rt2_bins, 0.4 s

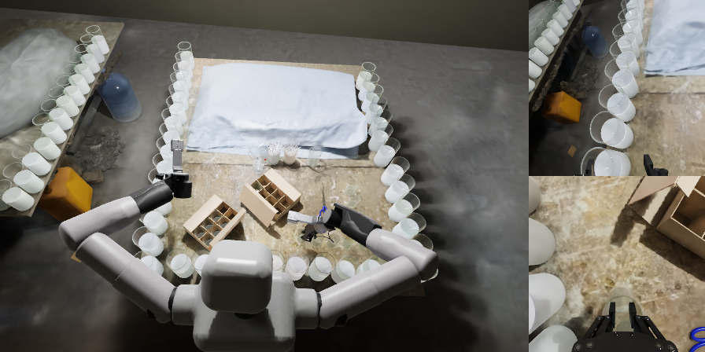R 348 -225 86, 8 30 -95, 97 -25 0, 18. L 513 358 285, 55 43 -71, 24 -90 -37, 70. Camera -105 -32 1320, 52 -1 -85, 3 -100 2

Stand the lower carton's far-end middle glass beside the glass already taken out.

0 129 127 114 122 129 127 129 128 128 128 128 128 128 0
